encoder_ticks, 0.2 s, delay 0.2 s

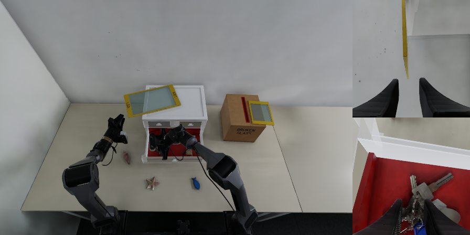R joints 43 122 -101 20 52 -66, 338 97 127, 8 45 -89, 99 10 14, 22. L joints 15 101 -42 40 -61 69, 457 290 235, 95 -32 -1, -1 1 -100, 21. Camera -100 12 1055, 57 -1 -82, 1 -100 2
2534,3438,900,2280,2639,1301,22,2220,3202,1568,2500,1352,2837,21

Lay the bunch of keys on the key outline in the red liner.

2533,3380,776,2222,2803,1460,22,2220,3202,1568,2500,1352,2837,22
